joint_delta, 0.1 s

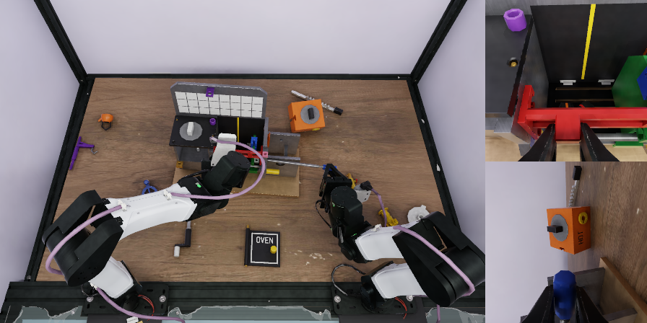R joints 28 79 7 55 27 100, 317 -216 108, 97 1 -26, -26 2 -97, 13. L joints -51 89 50 -1 -37 -28, 333 64 145, 86 -8 -51, -9 -100 1, 16. Camera -178 25 979, 51 -1 -86, 0 -100 1

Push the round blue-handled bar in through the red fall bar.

R461484489507417481487 L500500500500500500484
